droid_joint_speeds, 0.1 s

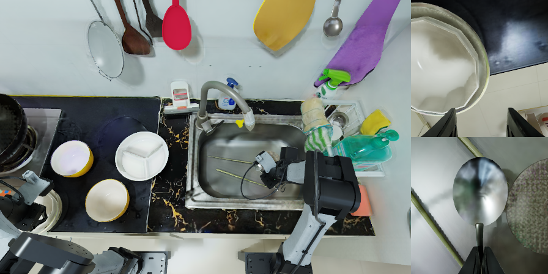R joints -10 123 45 4 -13 -47, 336 -251 58, 29 18 -94, 62 -78 5, 6. L joints 63 91 76 -71 -1 79, 131 493 311, 1 7 -100, -28 -96 -7, 41. Camera 63 14 1003, 43 -1 -90, 1 -100 1

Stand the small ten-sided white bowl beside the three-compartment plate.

[0.02, 0.00, 0.00, -0.01, 0.00, 0.02, 1.00, 0.00, 0.00, 0.00, 0.00, 0.01, 0.00, 0.57]
